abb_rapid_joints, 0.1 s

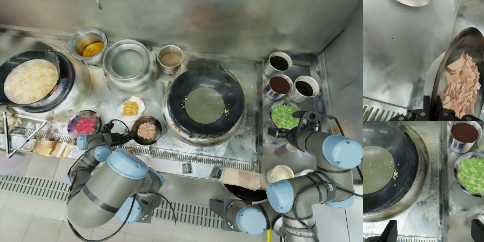R joints -73 -54 -111 -79 83 16, 370 -344 483, 48 0 -88, -1 -100 0, 88. L joints -30 -93 -138 -66 52 38, 388 353 110, 37 -62 -69, 36 -59 72, 8. Camera 109 45 1207, 34 3 -94, 8 -100 0
T_ROB_R: MoveAbsJ [-73.2,-53.8,-110.5,-79.0,82.9,15.6], vmax, fine, tool0;
T_ROB_R: g_MoveTo 87.6;
T_ROB_L: MoveAbsJ [-30.3,-92.8,-138.4,-66.2,52.3,38.3], vmax, fine, tool0;
T_ROB_L: g_MoveTo 7.8;

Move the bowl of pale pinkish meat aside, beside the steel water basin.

T_ROB_L: MoveAbsJ [-30.2,-92.7,-138.2,-65.6,52.2,37.6], vmax, fine, tool0;
T_ROB_L: g_MoveTo 0.0;
